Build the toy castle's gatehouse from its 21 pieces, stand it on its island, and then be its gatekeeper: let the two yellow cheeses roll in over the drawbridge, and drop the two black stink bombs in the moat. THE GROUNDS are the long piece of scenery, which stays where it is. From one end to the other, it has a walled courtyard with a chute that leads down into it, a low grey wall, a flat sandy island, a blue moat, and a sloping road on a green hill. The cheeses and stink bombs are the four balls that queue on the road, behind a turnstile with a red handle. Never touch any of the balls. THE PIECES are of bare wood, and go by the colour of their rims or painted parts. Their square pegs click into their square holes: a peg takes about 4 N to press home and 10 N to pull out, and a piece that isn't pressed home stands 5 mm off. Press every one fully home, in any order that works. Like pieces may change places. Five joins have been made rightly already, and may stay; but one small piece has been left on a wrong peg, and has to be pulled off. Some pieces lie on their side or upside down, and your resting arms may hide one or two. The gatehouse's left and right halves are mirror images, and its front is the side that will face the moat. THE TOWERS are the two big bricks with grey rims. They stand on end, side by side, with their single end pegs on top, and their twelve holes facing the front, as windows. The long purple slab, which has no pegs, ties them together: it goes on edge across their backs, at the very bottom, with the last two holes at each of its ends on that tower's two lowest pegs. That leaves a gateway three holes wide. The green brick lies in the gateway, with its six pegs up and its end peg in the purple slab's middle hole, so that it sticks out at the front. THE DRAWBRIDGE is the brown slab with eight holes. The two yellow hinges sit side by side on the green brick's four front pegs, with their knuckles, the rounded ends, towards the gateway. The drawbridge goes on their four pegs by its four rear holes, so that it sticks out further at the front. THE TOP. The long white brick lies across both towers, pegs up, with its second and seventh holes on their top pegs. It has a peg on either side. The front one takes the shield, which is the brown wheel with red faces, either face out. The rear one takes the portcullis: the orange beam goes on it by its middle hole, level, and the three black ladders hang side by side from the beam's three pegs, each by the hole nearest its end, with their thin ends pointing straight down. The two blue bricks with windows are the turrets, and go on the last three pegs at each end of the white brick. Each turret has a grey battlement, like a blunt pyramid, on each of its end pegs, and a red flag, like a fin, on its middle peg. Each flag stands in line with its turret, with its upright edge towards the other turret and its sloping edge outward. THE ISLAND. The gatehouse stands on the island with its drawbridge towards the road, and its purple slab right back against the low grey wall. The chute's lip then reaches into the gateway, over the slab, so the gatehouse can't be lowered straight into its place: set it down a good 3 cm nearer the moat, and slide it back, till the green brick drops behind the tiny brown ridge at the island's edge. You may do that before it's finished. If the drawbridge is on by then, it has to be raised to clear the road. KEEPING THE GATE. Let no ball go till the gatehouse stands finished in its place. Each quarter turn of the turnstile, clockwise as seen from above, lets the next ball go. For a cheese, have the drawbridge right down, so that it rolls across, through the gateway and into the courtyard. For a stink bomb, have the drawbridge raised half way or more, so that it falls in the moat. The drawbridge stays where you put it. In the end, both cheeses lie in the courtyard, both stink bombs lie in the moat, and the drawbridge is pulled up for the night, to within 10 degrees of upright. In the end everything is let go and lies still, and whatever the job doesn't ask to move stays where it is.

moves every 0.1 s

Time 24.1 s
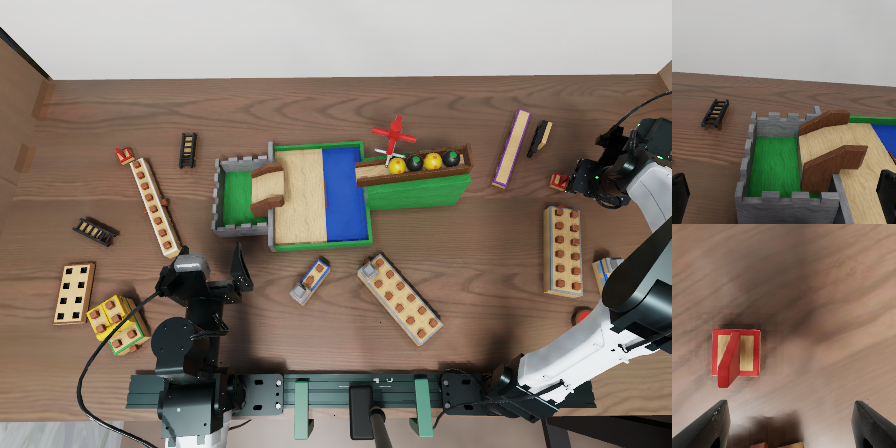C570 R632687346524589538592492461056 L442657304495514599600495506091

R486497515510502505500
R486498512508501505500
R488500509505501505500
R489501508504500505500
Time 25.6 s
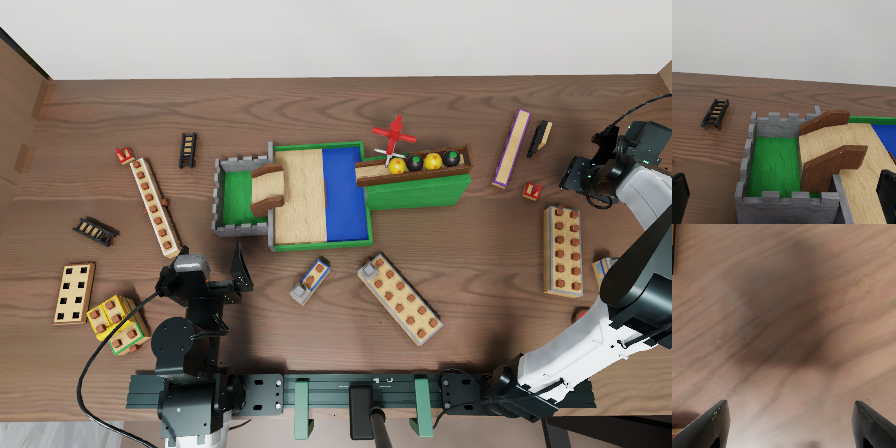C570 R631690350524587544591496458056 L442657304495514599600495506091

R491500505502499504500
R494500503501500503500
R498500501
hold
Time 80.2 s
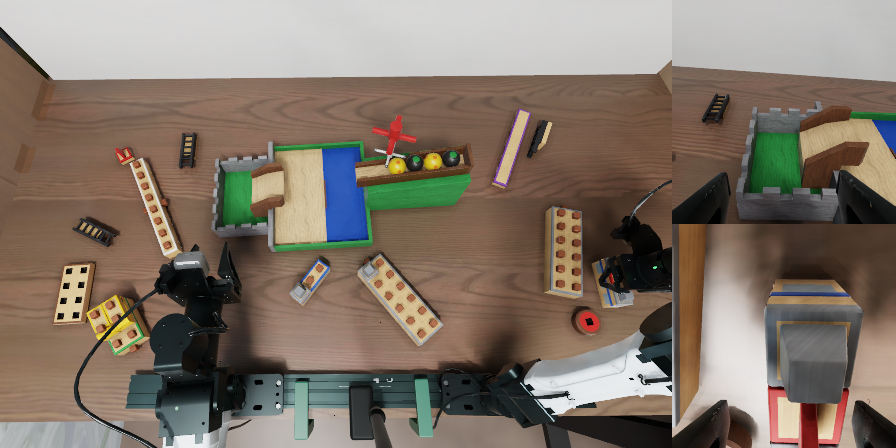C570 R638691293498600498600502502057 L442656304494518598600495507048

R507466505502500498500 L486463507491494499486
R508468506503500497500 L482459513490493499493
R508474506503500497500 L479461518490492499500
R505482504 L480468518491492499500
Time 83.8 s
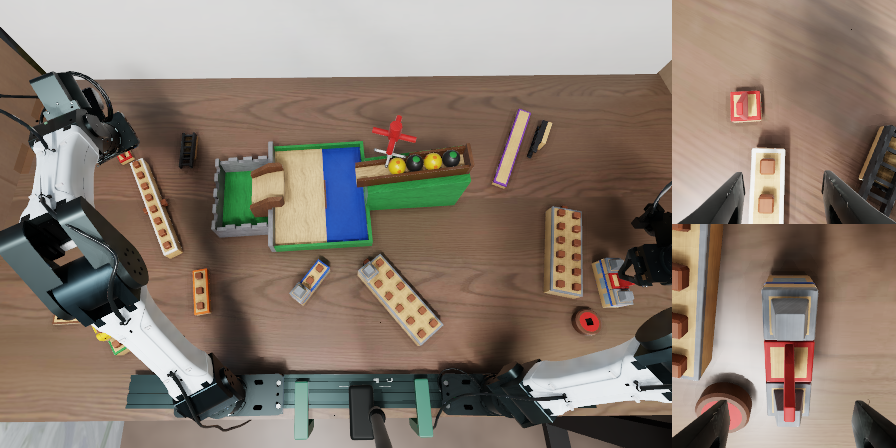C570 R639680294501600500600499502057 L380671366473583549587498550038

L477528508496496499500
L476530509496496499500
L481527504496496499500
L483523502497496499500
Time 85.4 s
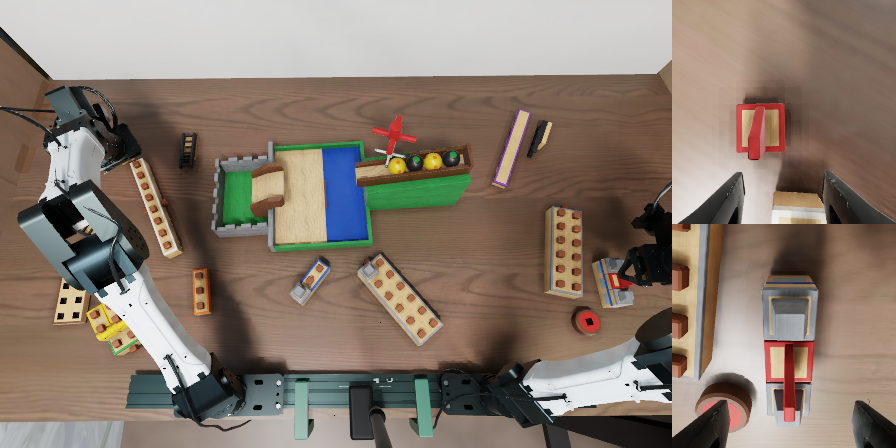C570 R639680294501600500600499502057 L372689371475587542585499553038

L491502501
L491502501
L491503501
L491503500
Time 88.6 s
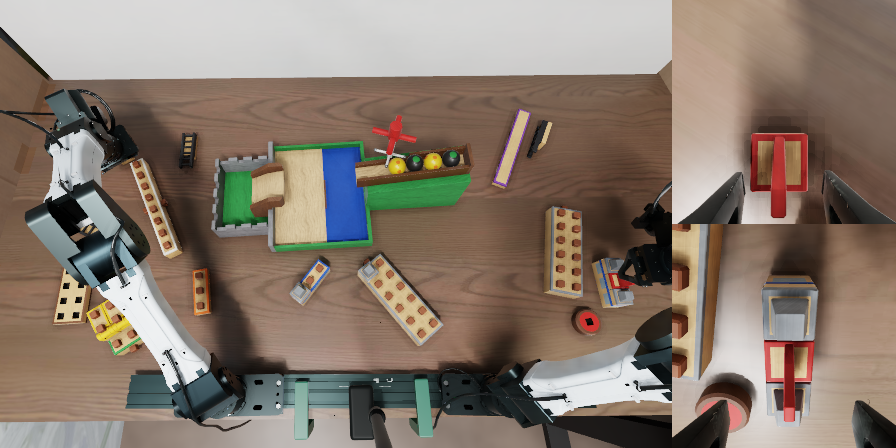C570 R639680294501600500600499502057 L367694374473587542584500555038

L496509503
L497506502
L498503501
L497501501
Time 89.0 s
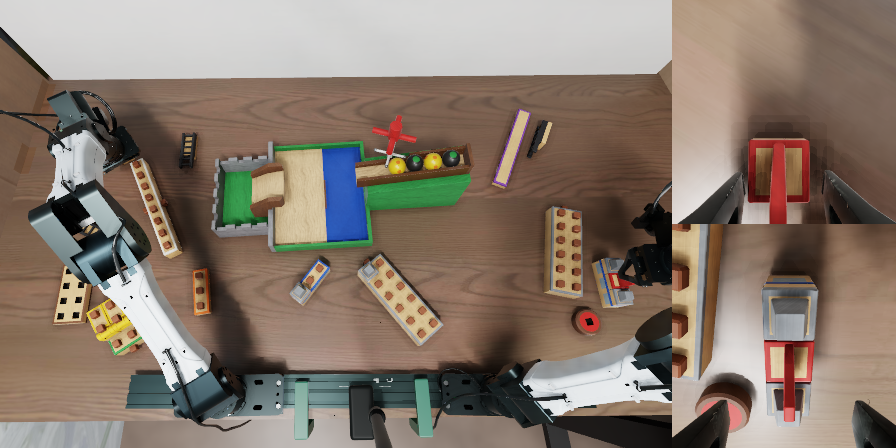C570 R639680294501600500600499502057 L366696374473587542584500555038

L497501501
L498502500
L498502500
L498502500
L498502500
L498502500
L498502500
L498502500
L498502500
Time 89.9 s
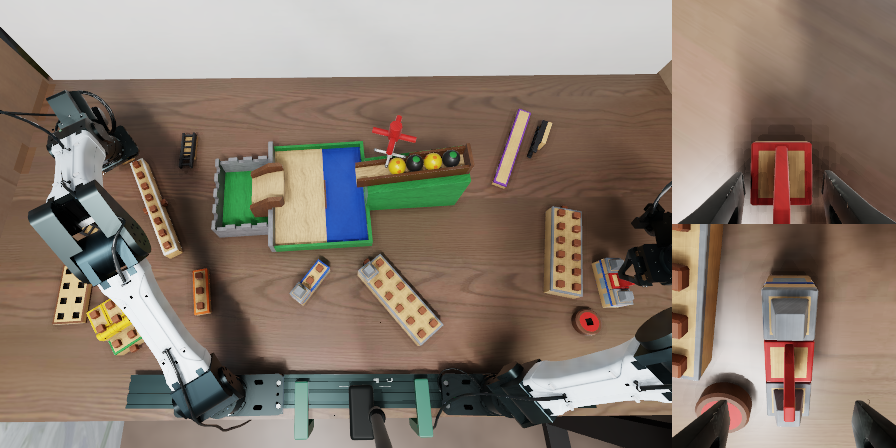C570 R639680294501600500600499502057 L366696374473587542584500555038

hold
hold
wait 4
L500503502500501500500
L499505503
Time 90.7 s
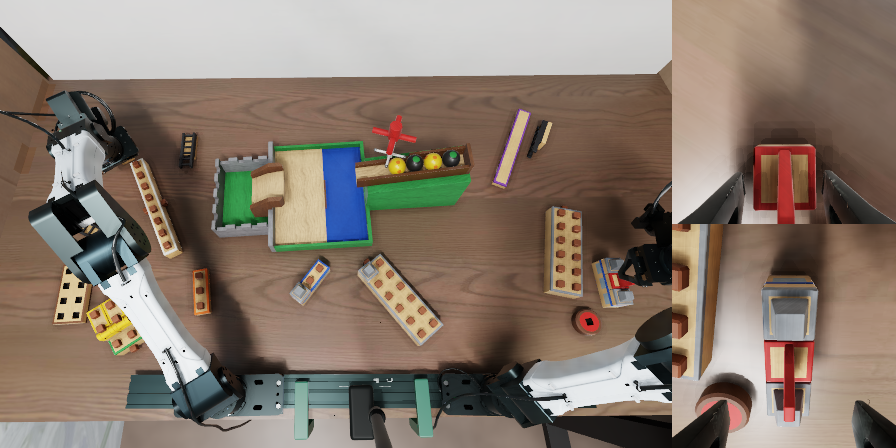C570 R639680294501600500600499502057 L365697375473587542584500554038

L499507504
L499507504501501500500
L498507504
L498506504
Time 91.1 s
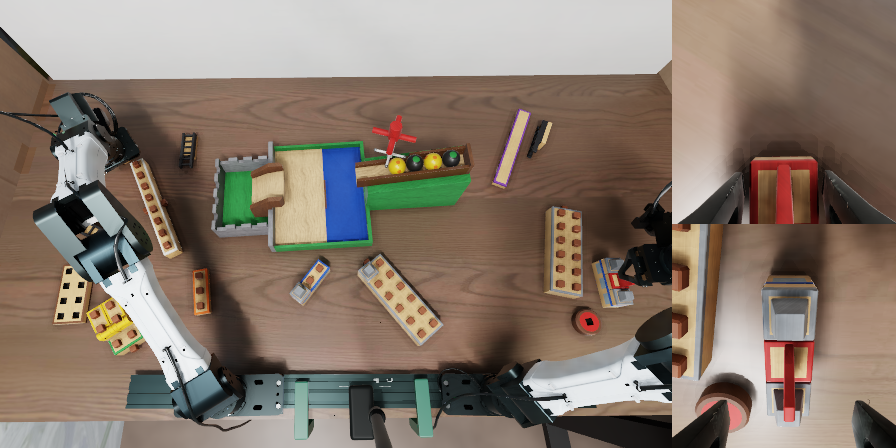C570 R639680294501600500600499502057 L365699376472586542584501554038

L499505502
L500502501
hold
hold
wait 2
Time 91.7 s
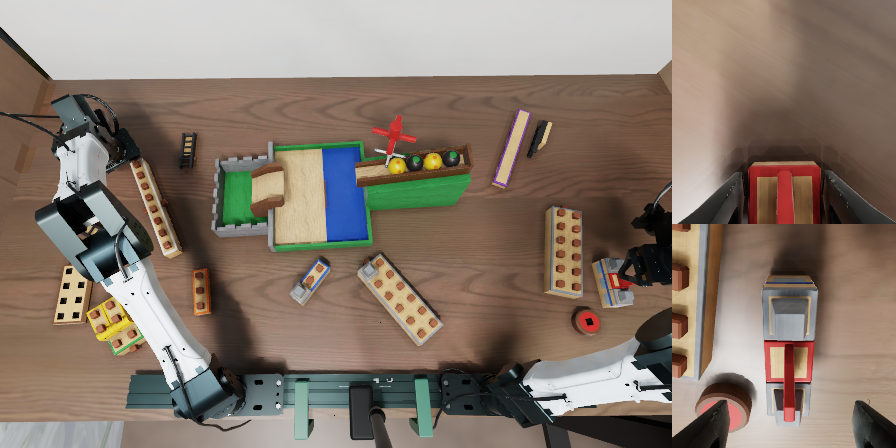C570 R639680294501600500600499502057 L365700376473586542585500553038

L500499501500501500480
L500499501500500500480
L500500500500500500488
L501501499500500500488
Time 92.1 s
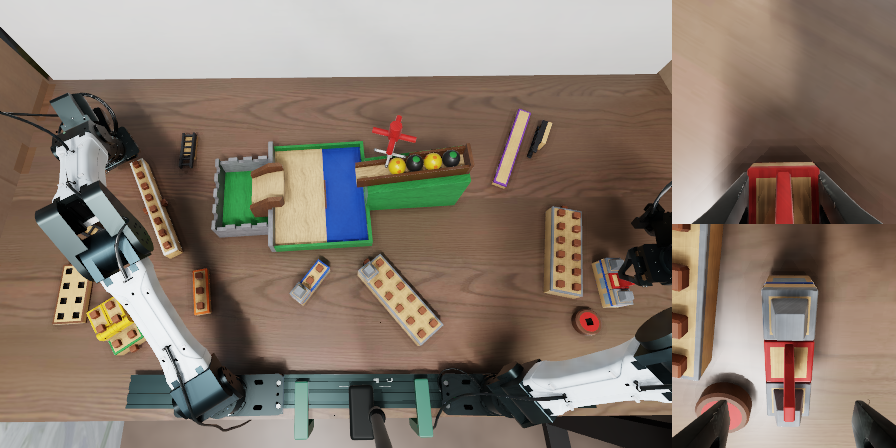C570 R639680294501600500600499502057 L364699377473586543585500553030

L501502499499500500488
L502494498
L502486498
L513475502499502500490
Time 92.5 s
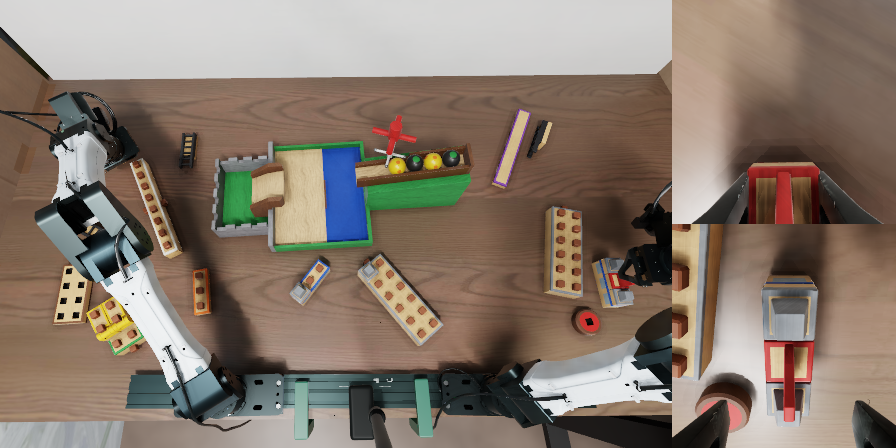C570 R639680294501600500600499502057 L365699376473587542585500553030

L523466507500505500490
L534462508501507501490
L542452514504509502490
L548447515504510502490
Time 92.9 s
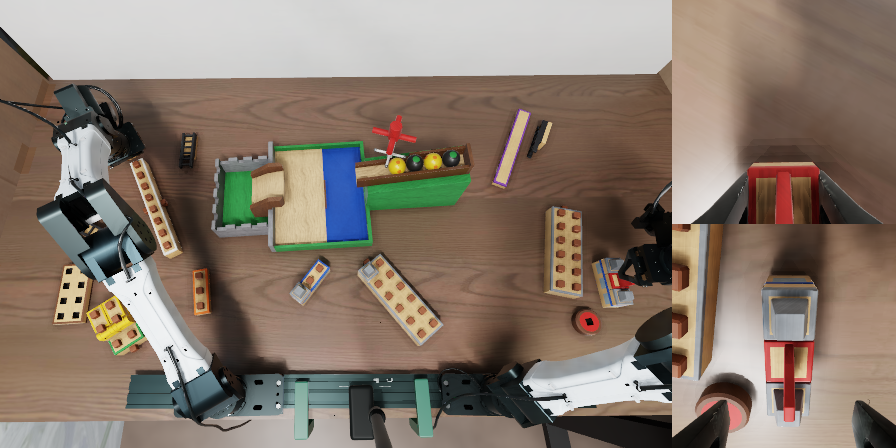C570 R639680294501600500600499502057 L372694377476588542587501549030

L550452511503510501490
L550462504501509500490
L550470499500509500490
L537477497500507500490
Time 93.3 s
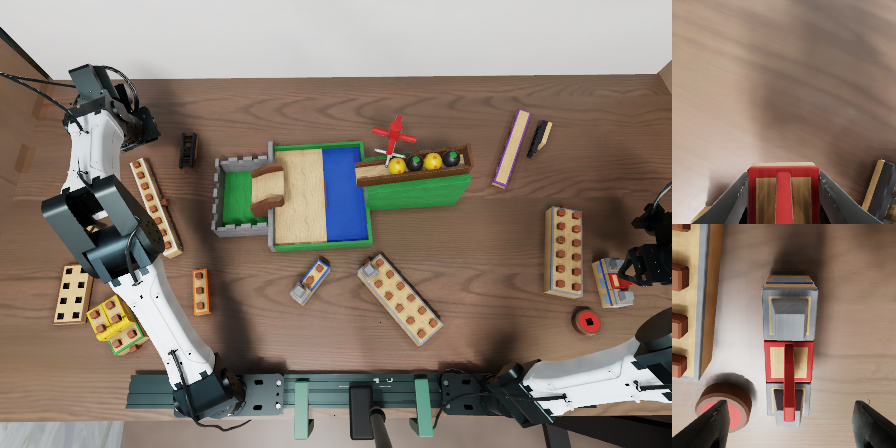C570 R639680294501600500600499502057 L385685380480587545591500541030

L538475496500507500490
L541472495501507500490
L548469495501509501490
L539471497502507501490
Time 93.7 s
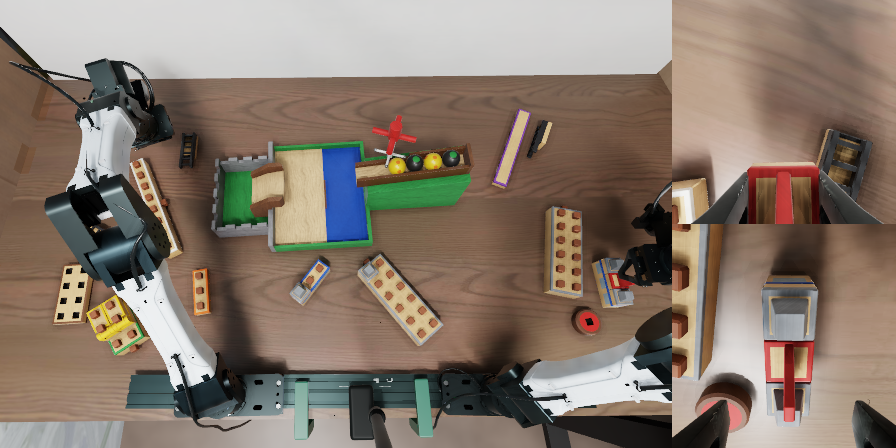C570 R639680294501600500600499502057 L396681380483587546594500534030

L539472496502508501490
L541475492501508500490
L547474490501509500490
L539476493501507500490
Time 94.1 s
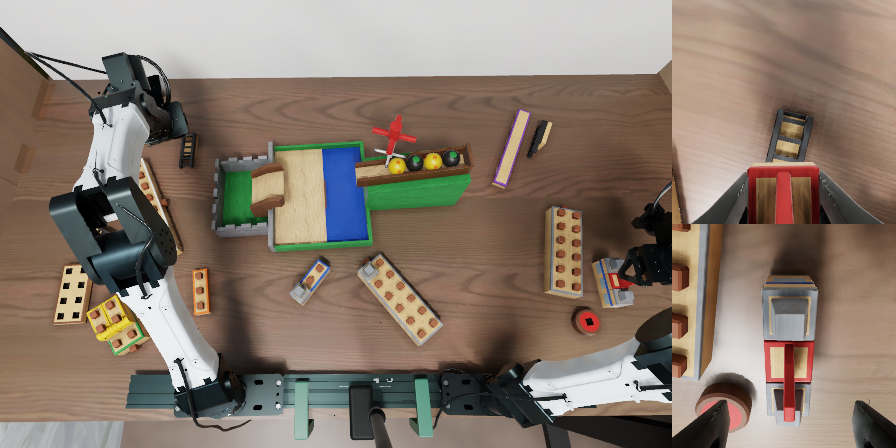C570 R639680294501600500600499502057 L406677379486587547596500527030

L539476491502508501490
L541478486501508500490
L547477483501509500490
L538478488502508500490
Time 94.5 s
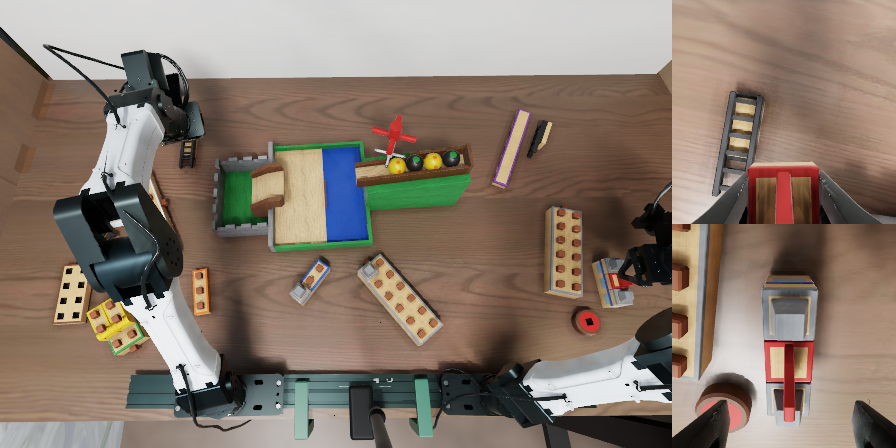C570 R639680294501600500600499502057 L417673376490587548598500520030

L538478486502508501490
L539481482501508501490
L545481478501509500490
L535482484502508501490
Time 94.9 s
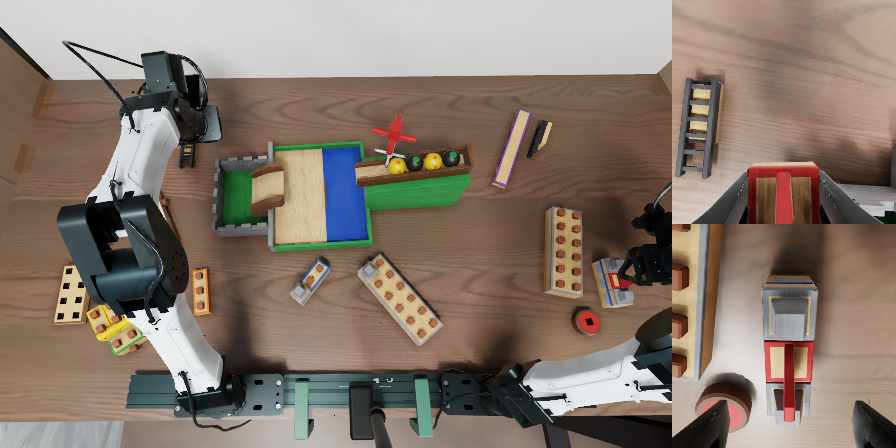C570 R639680294501600500600499502057 L428670373494587549599500512030

L534482482502508501490
L536485477501508500490
L544485472500510500490
L535485480501508500490
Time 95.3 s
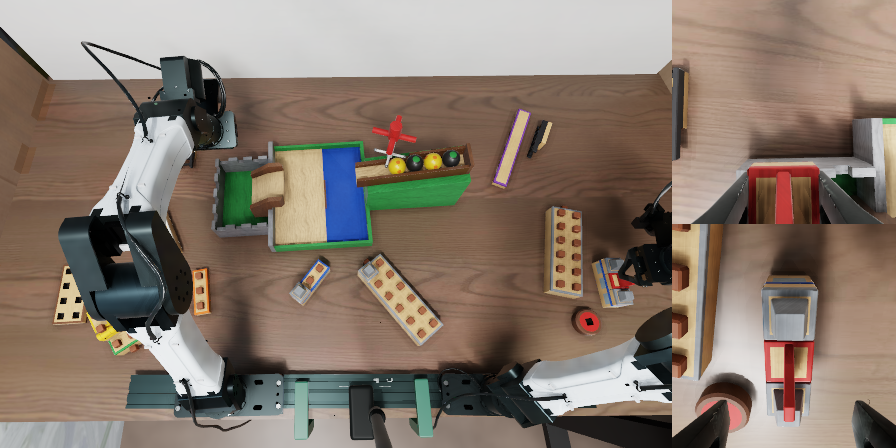C570 R639680294501600500600499502057 L438668368498587549600500504030

L533486478502508500490
L534490472501508500490
L541490466500510500490
L532489475501508500490
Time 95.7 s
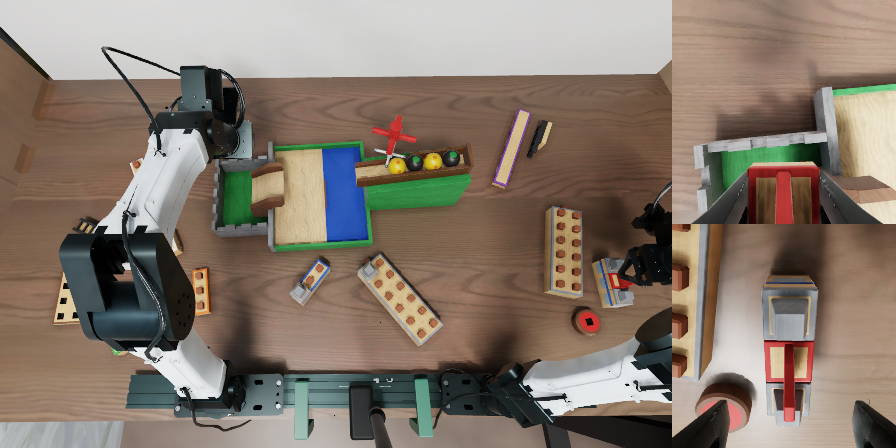C570 R639680294501600500600499502057 L447666361502587549600500496030

L530489474502508500490
L530493469501509500490
L537495462500511500490
L529493472501508500490
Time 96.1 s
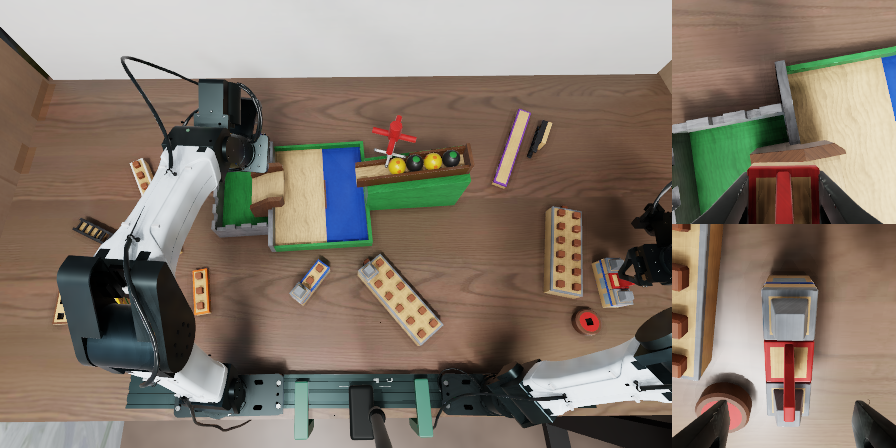C570 R639680294501600500600499502057 L456665354506587549599500487030

L527495471501508500490
L527498466501509500490
L532500458500511500490
L524498469501508500490
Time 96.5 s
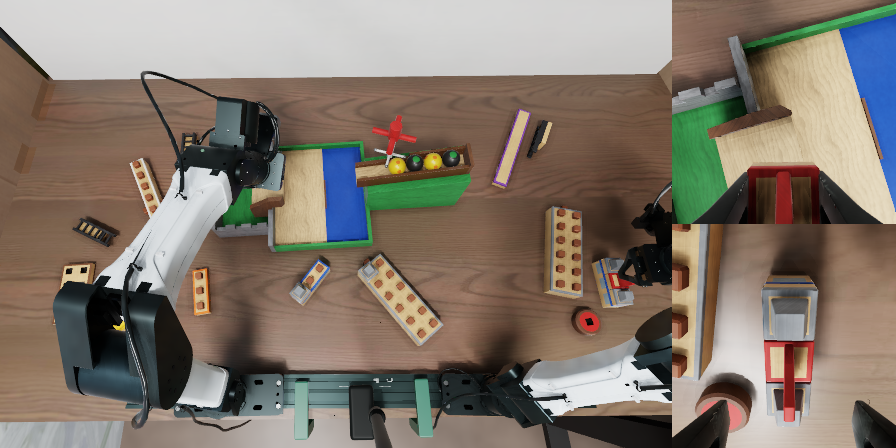C570 R639680294501600500600499502057 L464665346510587548598500478030

L522499468501508500490
L523503463500509500490
L527506455500511500490
L520502467501509500490
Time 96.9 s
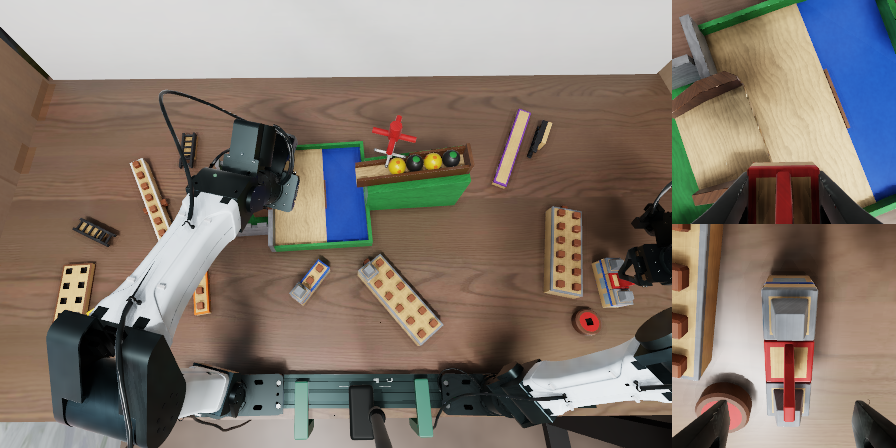C570 R639680294501600500600499502057 L471666336515587548595500470030

L517504466500509500490
L518508462500509500490
L522512453500511500490
L516507465500509500490
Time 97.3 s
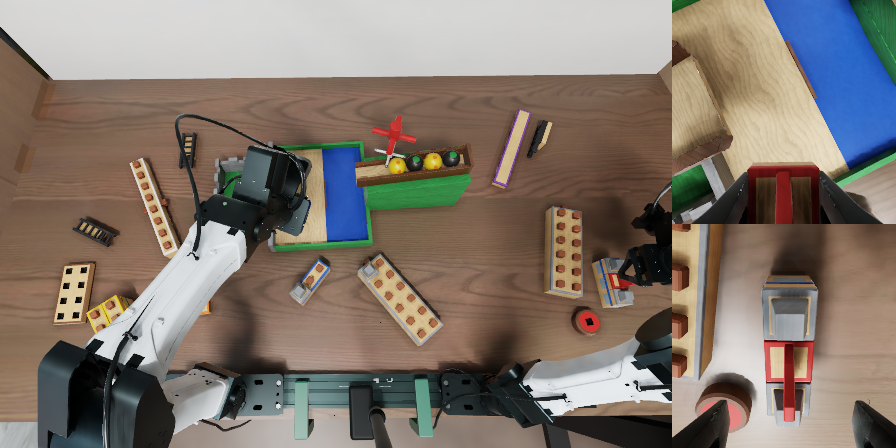C570 R639680294501600500600499502057 L476668327519586547592501461030

L513509465500508500490
L513513461500509500490
L515518452499511500490
L510513464499509500490
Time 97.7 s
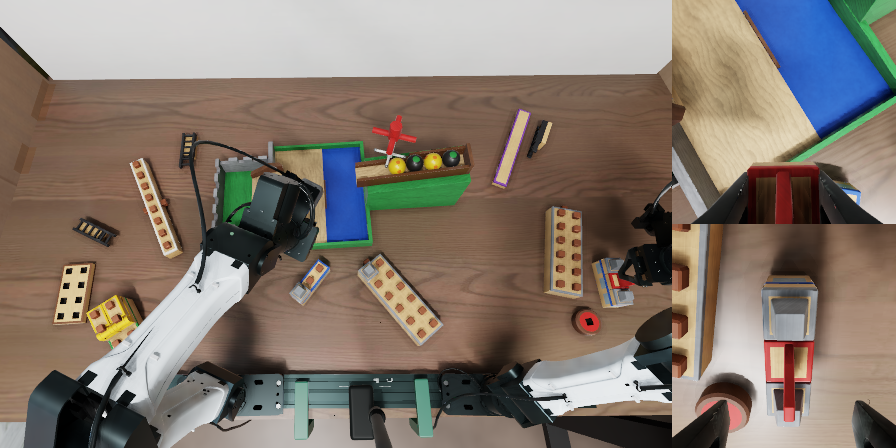C570 R639680294501600500600499502057 L480672317523586545588500453030

L508515465499509500490
L507518463500509500490
L508521459499510501490
L505515468499508501490
